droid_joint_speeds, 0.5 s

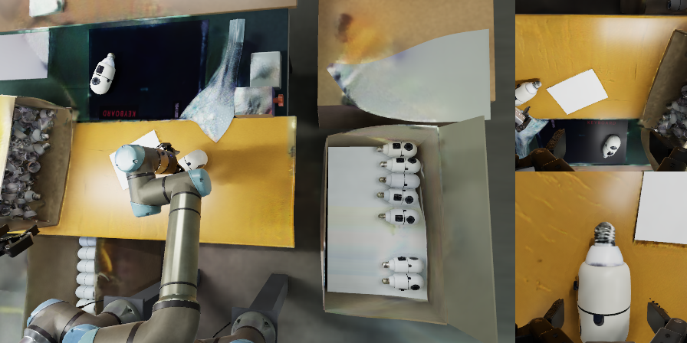R joints 103 -64 97 -125 -95 71, 579 -2 73, 4 -7 -100, 84 54 0, 88. L joints 72 -126 113 -104 -82 -16, 377 307 409, 46 0 -89, -1 100 0, 88. Camera 487 -483 1192, 6 19 -98, 2 -98 -19

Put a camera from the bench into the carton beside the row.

[0.00, 0.04, 0.02, -0.07, 0.00, 0.00, 0.00, 0.00, 0.00, 0.00, 0.00, 0.00, 0.00, 0.00]
